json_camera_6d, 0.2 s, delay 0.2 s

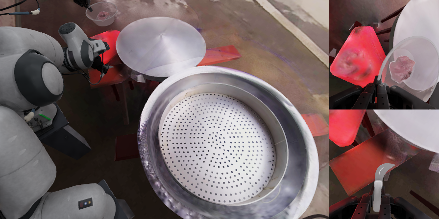R -356 -221 1006, 7 27 96, 95 29 -15, 17. L -462 -620 1070, 43 57 70, 84 5 -55, 3. Camera 902, 0 -48 -88
{"right": {"position": [-0.356, -0.221, 1.006], "rotation": [0.316, -0.918, 0.238, 0.946, 0.286, -0.152], "gripper": 0.017}, "left": {"position": [-0.462, -0.620, 1.070], "rotation": [0.346, -0.819, 0.458, 0.835, 0.046, -0.548], "gripper": 0.003}}

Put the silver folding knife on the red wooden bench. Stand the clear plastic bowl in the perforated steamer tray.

{"right": {"position": [-0.392, -0.255, 1.054], "rotation": [0.330, -0.919, 0.217, 0.940, 0.299, -0.162], "gripper": 0.000}, "left": {"position": [-0.462, -0.620, 1.070], "rotation": [0.346, -0.819, 0.458, 0.836, 0.047, -0.547], "gripper": 0.000}}
